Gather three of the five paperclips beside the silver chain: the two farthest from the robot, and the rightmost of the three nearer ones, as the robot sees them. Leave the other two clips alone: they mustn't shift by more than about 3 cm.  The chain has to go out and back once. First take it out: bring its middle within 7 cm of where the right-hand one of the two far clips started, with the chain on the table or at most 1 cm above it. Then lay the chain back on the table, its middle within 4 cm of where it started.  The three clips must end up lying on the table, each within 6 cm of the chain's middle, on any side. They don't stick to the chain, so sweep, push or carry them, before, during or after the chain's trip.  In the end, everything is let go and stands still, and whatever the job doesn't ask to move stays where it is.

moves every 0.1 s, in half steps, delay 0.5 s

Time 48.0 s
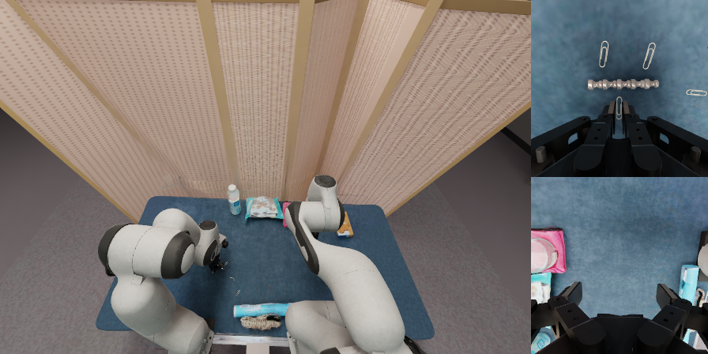C548 R548714366501600500503500400085e549629248 L435788348495597478590495457007e430627306

L505496494
L505496494498500499540
L505496494498500499540
L505474494498500499539
L505452494498500499527
L505410494500500500515
L504372498
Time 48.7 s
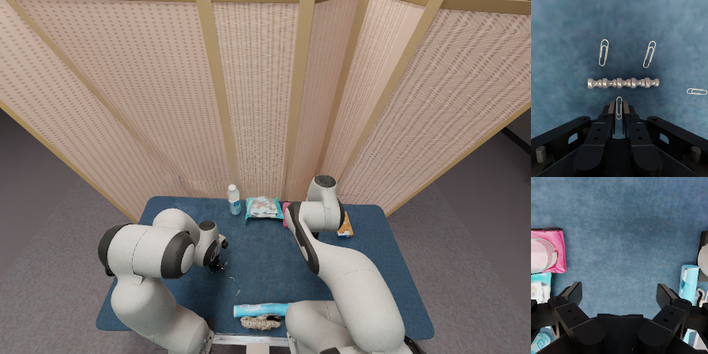C548 R548714366501600500503500400085e549629248 L435788348495597478590494457007e430627306

L503342500
L501328498506498499500
L500368497506498499500
L498414493507498501500
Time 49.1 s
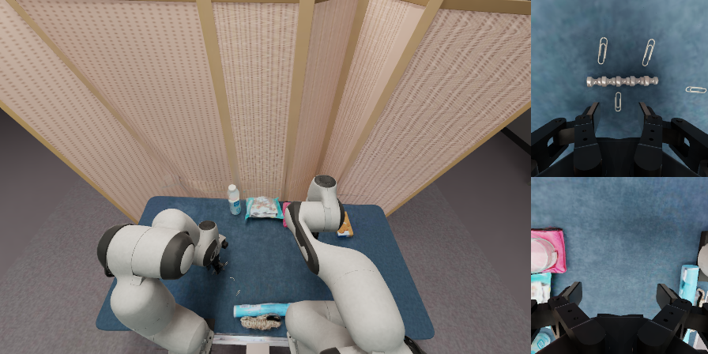C548 R548714366501600500503500400085e549629248 L435787347495597476590494457045e429626303

L495458491505498504500
L494486485
L494496482499498507500
L495496484499498507500
